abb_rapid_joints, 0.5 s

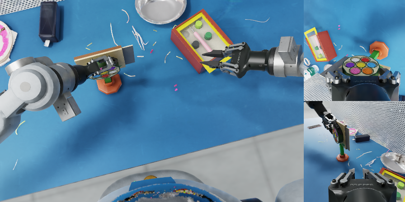R joints -42 10 -24 106 53 2 -37, 412 -189 176, 35 81 -48, 92 -40 0, 21. L joints 39 -34 15 -125 46 -16 63, 429 89 159, 40 -42 -81, -13 86 -50, 90. Camera 80 2 1021, 27 -4 -96, -13 -99 0
T_ROB_R: MoveAbsJ [-41.9,9.9,-23.7,105.7,52.6,2.0,-37.3], vmax, fine, tool0;
T_ROB_R: g_MoveTo 21.2;
T_ROB_L: MoveAbsJ [38.8,-33.6,15.1,-125.0,46.1,-16.2,62.6], vmax, fine, tool0;
T_ROB_L: g_MoveTo 89.9;

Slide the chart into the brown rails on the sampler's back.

T_ROB_R: g_MoveTo 21.6;
T_ROB_L: MoveAbsJ [39.9,-33.8,15.8,-124.3,47.8,-16.3,61.1], vmax, fine, tool0;
T_ROB_L: g_MoveTo 49.4;
